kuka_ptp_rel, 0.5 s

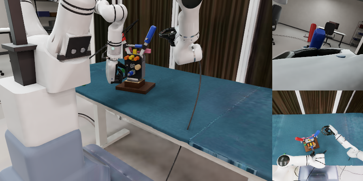R joints 60 -88 -2 -56 -81 69 81, 496 -60 285, -22 97 14, 95 18 27, 0, tips -6 103 108, -25 105 143, -24 69 86, -40 74 73, -55 78 62. L joints -97 -108 -48 -69 -75 90 -51, 367 26 93, 88 -13 -46, -34 50 -79, 0, tips -14 100 109, 3 107 145, 10 72 83, 28 75 80, 45 79 71. Camera -314 -648 377, 70 63 -35, 67 -74 0

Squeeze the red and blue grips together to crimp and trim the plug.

L: PTP_REL {A1 0.19, A2 0.56, A3 0.08, A4 -5.10, A5 -0.23, A6 1.33, A7 -4.47}
